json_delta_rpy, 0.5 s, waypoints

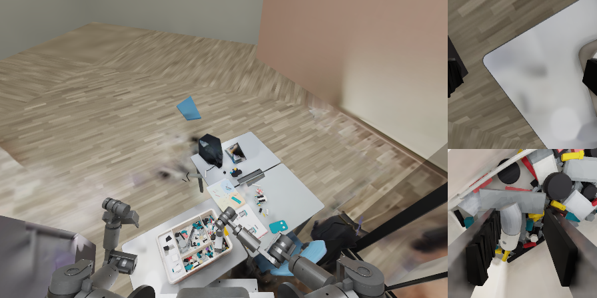R 366 -6 56, 0 0 -100, 99 -12 0, 32. L 419 539 212, 1 0 -100, 2 -100 0, 96. Camera -51 -19 1431, 66 -1 -75, -1 -100 1

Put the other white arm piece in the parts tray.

{"right": {"position": {"x": 7.0, "y": -11.9, "z": 61.8}, "rotation": {"roll": -0.2, "pitch": -0.4, "yaw": -3.9}, "grip": 0.33}}
